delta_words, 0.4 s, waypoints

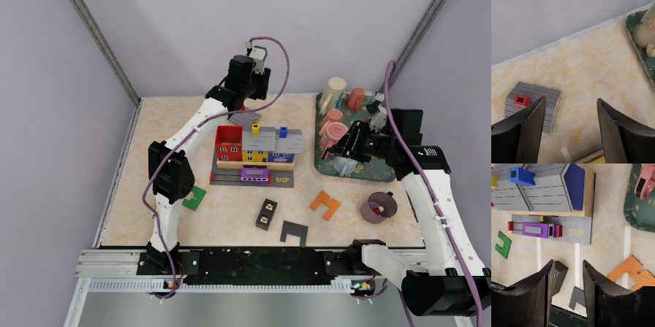R 250 613 393, -40 63 66, 84 54 -1, 28. L 30 611 663, 42 39 82, 90 -5 -44, 50. Camera 863, -3 87 50, 100 3 0

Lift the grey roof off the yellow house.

R close 1 L left 13 up 43 near 137 tipaway 1 ccw 24 tipright 2 open 1
